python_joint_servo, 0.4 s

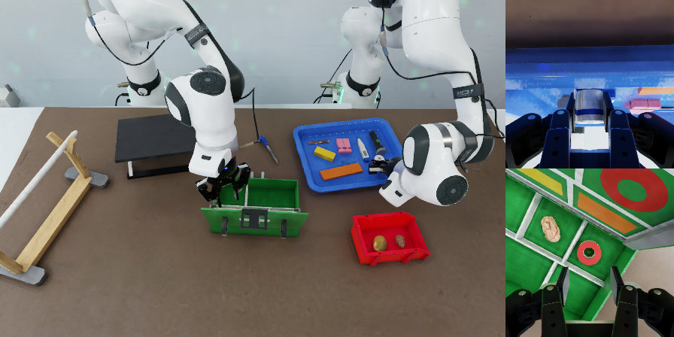R joints 14 18 16 -108 -10 136 12, 574 -79 97, 15 8 -99, 44 -90 0, 46. L joints -24 26 19 -109 -11 86 0, 403 380 29, -74 -7 -67, 10 -100 0, 28. Camera 1034 -25 847, -60 1 -80, 1 100 1
right.servo_j([0.251, 0.318, 0.274, -1.891, -0.179, 2.374, 0.208])
right.gripper.move(0.046)
left.servo_j([-0.427, 0.459, 0.333, -1.896, -0.197, 1.504, -0.007])
left.gripper.move(0.028)

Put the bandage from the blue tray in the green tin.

right.servo_j([0.204, 0.198, 0.281, -1.956, -0.100, 2.324, 0.122])
right.gripper.move(0.047)
left.servo_j([-0.459, 0.373, 0.341, -1.907, -0.180, 1.493, -0.057])
left.gripper.move(0.000)
